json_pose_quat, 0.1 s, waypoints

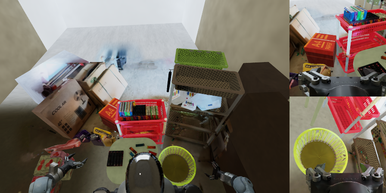R 236 -482 510, 58 34 -74, 80 -37 47, 87. L 302 458 714, 75 -30 -58, -38 -93 0, 104. Camera -97 -11 1725, 69 -1 -73, -4 -100 -3
{"right": {"position": [0.236, -0.482, 0.510], "rotation": [0.043, 0.743, 0.561, 0.361], "gripper": 0.087}, "left": {"position": [0.302, 0.458, 0.714], "rotation": [0.086, 0.873, -0.171, 0.449], "gripper": 0.104}}

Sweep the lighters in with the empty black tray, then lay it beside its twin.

{"right": {"position": [0.231, -0.469, 0.472], "rotation": [0.050, 0.736, 0.572, 0.358], "gripper": 0.086}}
